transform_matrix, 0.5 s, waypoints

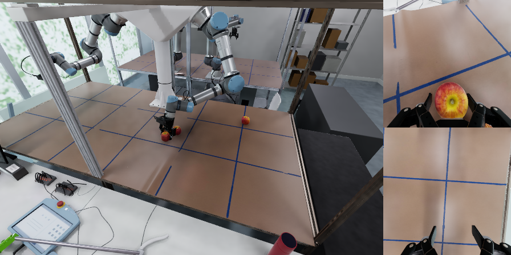R 442 -835 209, 0 -5 -100, 8 -100 5, 87. L 554 249 25, 31 -11 -94, -36 -93 -1, 88. Camera 1492 742 899, -77 -24 -60, -30 95 1
right matrix: 0.997 0.081 -0.002 0.442 0.081 -0.996 -0.046 -0.835 -0.006 0.045 -0.999 0.209; gripper: 0.087
left matrix: 0.878 -0.362 0.315 0.554 -0.344 -0.932 -0.113 0.249 0.334 -0.009 -0.942 0.025; gripper: 0.088

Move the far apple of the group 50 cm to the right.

left matrix: 0.878 -0.361 0.316 0.555 -0.342 -0.933 -0.115 0.248 0.336 -0.008 -0.942 0.014; gripper: 0.087
